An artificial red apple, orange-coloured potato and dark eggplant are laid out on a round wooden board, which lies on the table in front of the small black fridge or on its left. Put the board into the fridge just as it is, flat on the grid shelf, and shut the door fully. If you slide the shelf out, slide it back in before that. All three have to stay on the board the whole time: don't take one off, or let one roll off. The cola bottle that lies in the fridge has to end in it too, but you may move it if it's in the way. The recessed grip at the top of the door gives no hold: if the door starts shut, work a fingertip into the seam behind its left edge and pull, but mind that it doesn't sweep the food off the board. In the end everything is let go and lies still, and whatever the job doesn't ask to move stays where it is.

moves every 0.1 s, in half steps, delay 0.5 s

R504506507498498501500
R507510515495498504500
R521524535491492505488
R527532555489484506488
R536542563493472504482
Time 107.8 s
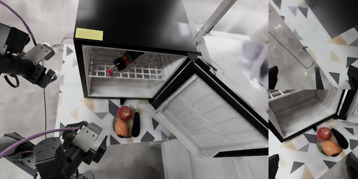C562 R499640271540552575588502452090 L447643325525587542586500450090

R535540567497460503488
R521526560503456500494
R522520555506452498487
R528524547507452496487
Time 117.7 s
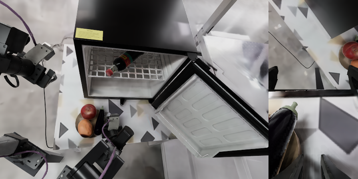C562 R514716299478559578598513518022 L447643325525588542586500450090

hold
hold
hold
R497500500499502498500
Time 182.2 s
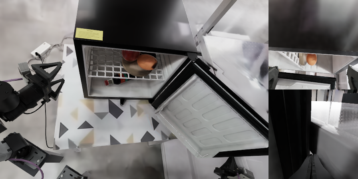C562 R654661252544499590590497456000 L467624316555514583507401512088

R511568548500500513500
R514568548500500513500
R514568548500500513500
R514566548500500513500
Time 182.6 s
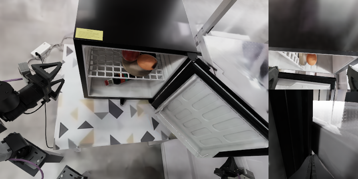C562 R654661252541500591591498459000 L467624316555514583507401512088

R514566548500502513500
R515568547500504513500
R515568547499504511500
R515568547499504511500
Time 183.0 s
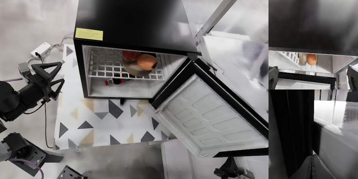C562 R653661252540500592592498460000 L467624316555514583507401512088

R515568547499504511500
R515568547500504513500
R515568547500504513500
R515568547500504513500
R500500500500500500500
hold
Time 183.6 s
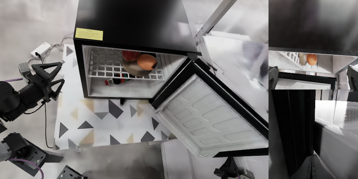C562 R653661252540500592592498460000 L467625316555514583507401512088

R501502504
R501504504
R504504492500502500500
R508506478500506500500
R510508468501508502500
R513512466500510503500
R516518466500512503500
R519524469501512504500
R524528483501514507500
R528534493501516507500
R534538498501518507500
R539544504500520510500
R545548507500524510500
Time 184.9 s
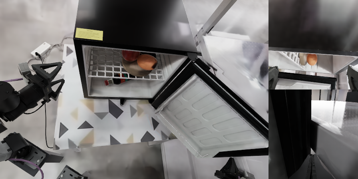C562 R654661250541500591591498459000 L467625316555514583507401512088

R549552512499526508500
R551554512499526506500
R552556517499528506500
R555560522499528506500
R558562527499532506500
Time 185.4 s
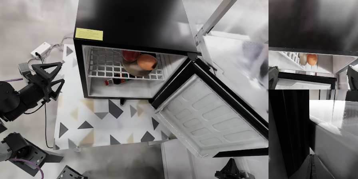C562 R654661249541501591591500459000 L467625316555514583507401512088

R558562527499532506500
R561564530499532506500
R562566535499534506500
R562566535499534506500
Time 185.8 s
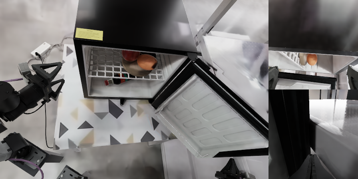C562 R653661249540501592592501460000 L467625316555514582507401512088

R563566533499536506500
R563566533499536506500
R563566533499536506500
R563566533499536506500
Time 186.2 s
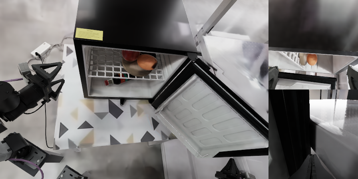C562 R653661249539501592592502461000 L467625316555514582507401512088

R563566533499536506500
R563566533499536506500
R562566535499536506500
R563566533499536506500
R563566533499536506500
R563566533499536506500
R563566533499536506500
R562566535499536506500
R500500500500500500500
hold
R499498496
hold
R498496491
R497492490500504500500
R489482478501510502500
R483472470502514499500
R483450460502518496500
R486434455502520490500
